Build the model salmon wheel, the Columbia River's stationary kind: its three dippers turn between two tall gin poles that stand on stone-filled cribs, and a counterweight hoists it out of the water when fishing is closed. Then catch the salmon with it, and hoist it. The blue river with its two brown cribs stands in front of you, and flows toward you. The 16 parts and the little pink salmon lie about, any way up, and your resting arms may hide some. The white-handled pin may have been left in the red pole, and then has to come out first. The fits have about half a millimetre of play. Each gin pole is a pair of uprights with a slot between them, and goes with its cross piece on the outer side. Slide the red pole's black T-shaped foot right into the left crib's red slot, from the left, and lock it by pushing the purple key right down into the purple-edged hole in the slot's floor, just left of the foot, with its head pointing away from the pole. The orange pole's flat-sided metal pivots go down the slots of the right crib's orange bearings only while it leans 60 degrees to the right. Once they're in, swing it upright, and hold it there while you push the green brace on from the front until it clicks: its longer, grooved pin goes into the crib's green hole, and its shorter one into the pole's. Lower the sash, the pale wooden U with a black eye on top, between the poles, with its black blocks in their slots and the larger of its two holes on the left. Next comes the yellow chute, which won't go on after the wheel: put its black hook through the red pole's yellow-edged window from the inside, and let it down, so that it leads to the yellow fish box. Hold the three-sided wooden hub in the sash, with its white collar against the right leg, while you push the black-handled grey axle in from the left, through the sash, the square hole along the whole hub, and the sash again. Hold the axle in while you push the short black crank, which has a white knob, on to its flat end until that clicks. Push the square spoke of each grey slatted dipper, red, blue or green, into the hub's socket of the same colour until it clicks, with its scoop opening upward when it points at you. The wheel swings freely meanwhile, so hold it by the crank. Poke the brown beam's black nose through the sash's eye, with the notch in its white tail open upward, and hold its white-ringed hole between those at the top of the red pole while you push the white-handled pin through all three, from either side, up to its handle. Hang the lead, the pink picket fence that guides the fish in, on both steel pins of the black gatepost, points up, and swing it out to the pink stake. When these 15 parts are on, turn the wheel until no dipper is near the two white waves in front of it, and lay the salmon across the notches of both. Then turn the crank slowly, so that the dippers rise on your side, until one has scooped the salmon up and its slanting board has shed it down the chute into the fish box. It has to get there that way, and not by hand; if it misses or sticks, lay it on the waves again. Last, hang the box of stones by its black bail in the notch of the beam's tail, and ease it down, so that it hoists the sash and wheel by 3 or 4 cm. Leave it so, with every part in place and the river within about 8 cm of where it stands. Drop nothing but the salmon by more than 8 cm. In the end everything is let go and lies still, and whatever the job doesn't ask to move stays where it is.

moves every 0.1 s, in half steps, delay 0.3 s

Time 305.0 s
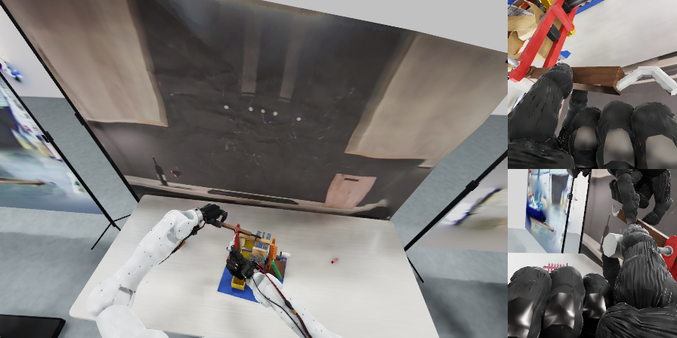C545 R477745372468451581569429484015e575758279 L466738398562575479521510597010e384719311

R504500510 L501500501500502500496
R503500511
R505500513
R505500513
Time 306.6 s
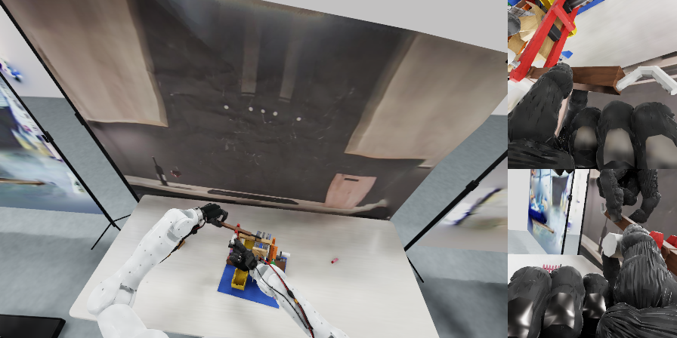C545 R479745381467450580570430485015e575756283 L466738398562575477524511597010e385719312

hold
hold
hold
R500500503
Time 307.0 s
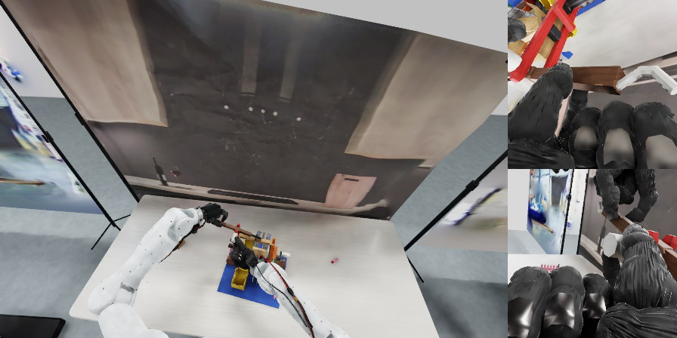C545 R480745383467450580570430485015e575756284 L466738398561575476524511596010e385719313

R502500504
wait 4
R500500503500498500522 L500500500500500500522
R500500503500498500522 L500500500500500500522
R501500501500500500512 L500500500500500500513
hold
hold
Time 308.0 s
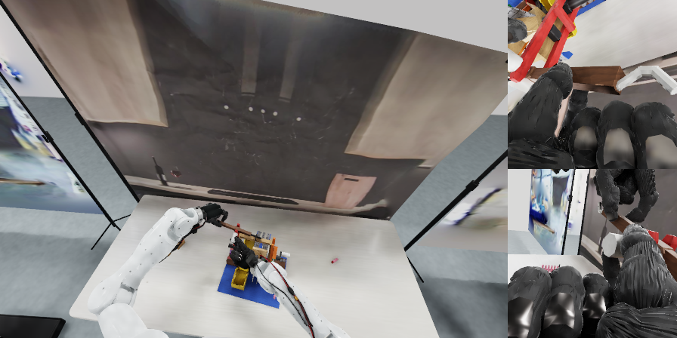C545 R480745383466450580570430486020e575756284 L466738398561575476524511596016e385719313

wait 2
R509512479 L483480506
R519526460 L468460513
R523524444 L458438521
R524512437 L458432521
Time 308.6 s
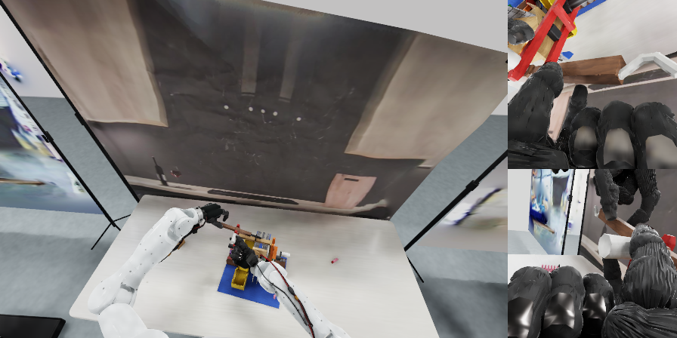C545 R480745383466450580570430486027e576756284 L466738398561575475525512596022e385719313

R520502447 L466442518
R530498451496502502500 L454476517503488500500
R540492447493504502500 L441504515501478501500
R541490445493502502500 L437516511500476503500
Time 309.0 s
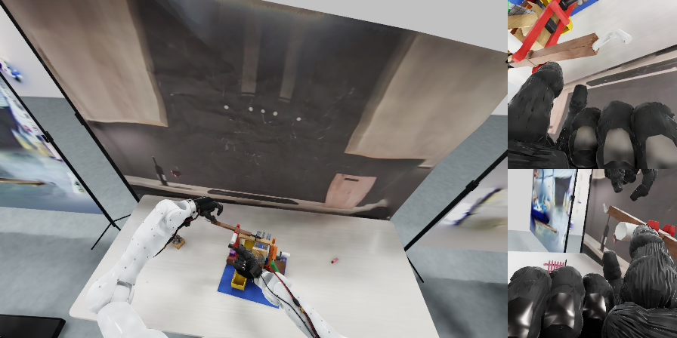C545 R484748372466450580570430486027e582755275 L460728401561575475525512596022e384715313

R543518467489504503500 L444528510499478504500
R548544488485508505500 L444542510500476506500
R551558496479508505500 L445552508500474506500
R534538499487506502500 L466538501500484503500
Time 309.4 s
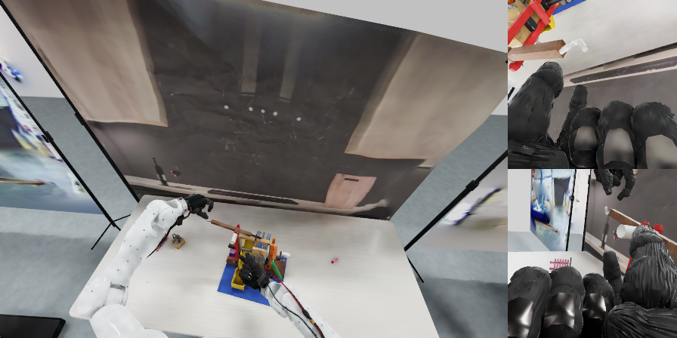C545 R492746363469453583571431488027e589751266 L449728404563576484512511599022e381714310

R534538499490506502500 L466538501499484501500
R544546498486508506500 L455544507500478503500
R554560499480510506500 L444554507500474506500
R534540499487506502500 L466538501499486504500
